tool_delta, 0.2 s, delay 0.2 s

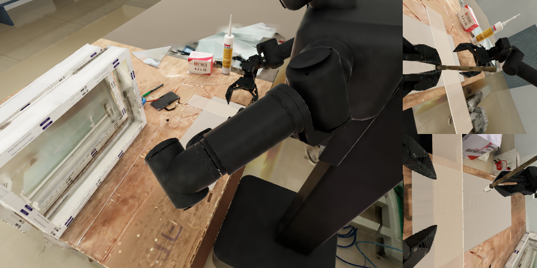R 170 781 841, -36 64 -68, -88 0 47, 95. L 146 709 700, 29 40 87, 83 34 -44, 10. Camera 781, 0 75 66, 100 0 0

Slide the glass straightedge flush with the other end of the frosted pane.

R503499505500500500499 L500497497501501500490
